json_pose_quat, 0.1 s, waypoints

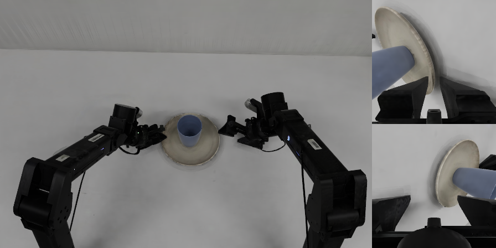R 422 -130 53, 17 64 -75, 0 76 64, 88. L 424 97 21, 32 -62 -72, -2 75 -66, 20. Camera 12 -10 881, 48 3 -88, 4 -100 -1
{"right": {"position": [0.422, -0.130, 0.053], "rotation": [0.078, 0.028, 0.936, 0.342], "gripper": 0.088}, "left": {"position": [0.424, 0.097, 0.021], "rotation": [0.150, -0.069, 0.924, -0.346], "gripper": 0.020}}

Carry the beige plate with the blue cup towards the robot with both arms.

{"right": {"position": [0.422, -0.124, 0.048], "rotation": [0.078, 0.027, 0.935, 0.345], "gripper": 0.048}, "left": {"rotation": [0.140, -0.065, 0.926, -0.345], "gripper": 0.027}}
